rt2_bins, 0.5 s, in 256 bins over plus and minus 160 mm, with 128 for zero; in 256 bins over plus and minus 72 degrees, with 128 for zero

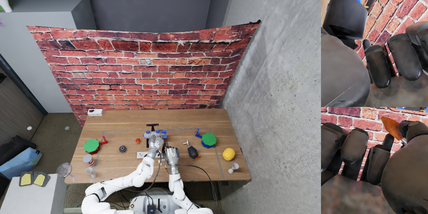R 504 -68 231, 81 21 -54, -58 40 -71, 13, tips -60 -152 226, -59 -173 226, -30 -140 134, -6 -137 140, 10 -146 127. L 508 -20 275, 55 20 -81, 84 -18 52, 75, tips -70 128 219, -71 219 219, -28 154 120, -7 157 116, 12 162 110. Camera -71 -41 1339, 65 0 -76, -2 -100 -1

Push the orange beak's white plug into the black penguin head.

0 128 128 128 128 128 128 255 128 128 128 128 128 128 128 128 128 128 128 128 128 128 128 130 129 125 128 129 128 163 132 137 128 133 118 129 128 128 128 128 128 128 128 128 128
